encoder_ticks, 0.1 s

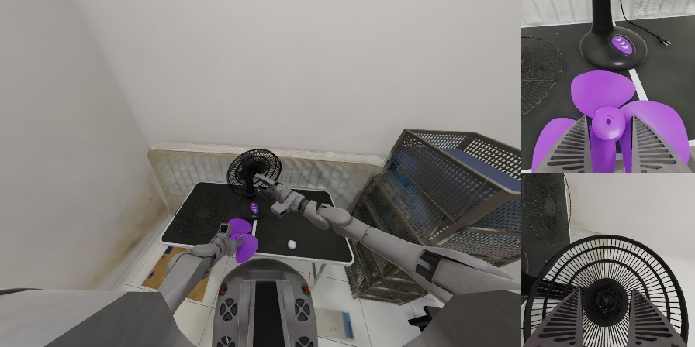R joints -53 -39 -48 -83 -65 13 -23, 458 33 305, 65 76 -3, -12 14 98, 79. L joints 94 15 11 -113 -11 46 3, 293 160 50, 62 -15 -77, -24 -97 0, 69. Base. Camera -108 24 811, 78 0 -62, 0 -100 0
1440,1600,1497,1105,1304,2192,1789,79,3122,2218,2173,763,1925,2577,2080,69,0,0,2048

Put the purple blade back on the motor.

1435,1596,1498,1099,1304,2190,1789,80,3122,2218,2174,767,1926,2569,2080,63,0,0,2048
